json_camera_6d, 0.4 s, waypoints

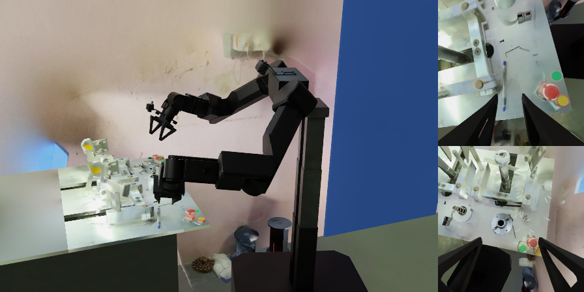R -264 -48 2048, -49 87 0, -51 -29 81, 99. L -179 184 1635, -20 66 72, 98 9 19, 42. Base. Camera 812, 0 -94 -34
{"right": {"position": [-0.264, -0.048, 2.048], "rotation": [-0.707, -0.398, -0.585, -0.510, -0.286, 0.811], "gripper": 0.099}, "left": {"position": [-0.179, 0.184, 1.635], "rotation": [-0.060, -0.746, 0.664, 0.978, 0.089, 0.189], "gripper": 0.042}, "base": [0.000, 0.000, 0.000]}

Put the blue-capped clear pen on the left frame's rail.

{"right": {"position": [-0.265, -0.048, 2.048], "rotation": [-0.707, -0.398, -0.584, -0.510, -0.285, 0.811], "gripper": 0.099}, "left": {"position": [-0.193, 0.204, 1.627], "rotation": [-0.040, -0.732, 0.680, 0.973, 0.126, 0.192], "gripper": 0.028}, "base": [0.000, 0.000, 0.000]}
